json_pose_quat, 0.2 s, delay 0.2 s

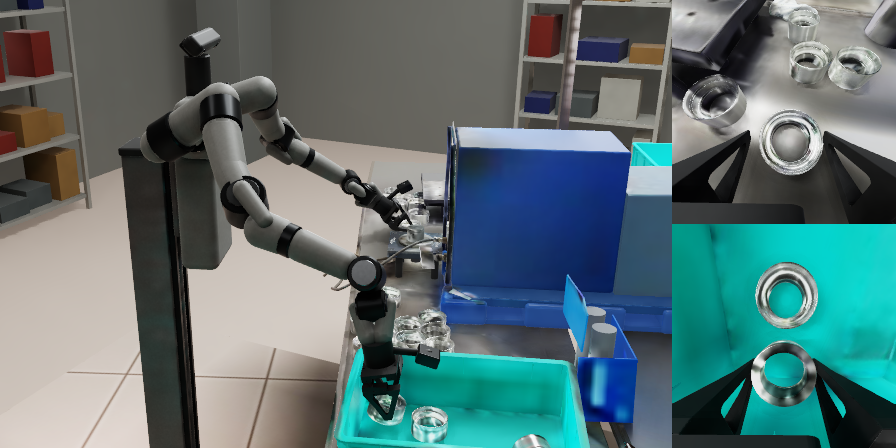R 461 -506 59, 20 -3 -98, -3 -100 3, 68. L 476 559 28, 76 20 -62, 25 -97 0, 89. Camera 499 -1749 869, -10 93 -34, 99 11 0
{"right": {"position": [0.461, -0.506, 0.059], "rotation": [0.014, 0.995, -0.014, 0.098], "gripper": 0.068}, "left": {"position": [0.476, 0.559, 0.028], "rotation": [0.055, -0.893, -0.112, -0.432], "gripper": 0.089}}

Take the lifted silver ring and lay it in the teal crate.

{"right": {"position": [0.460, -0.501, 0.045], "rotation": [0.004, 0.996, -0.015, 0.093], "gripper": 0.081}, "left": {"position": [0.479, 0.559, 0.024], "rotation": [0.058, -0.893, -0.110, -0.434], "gripper": 0.050}}
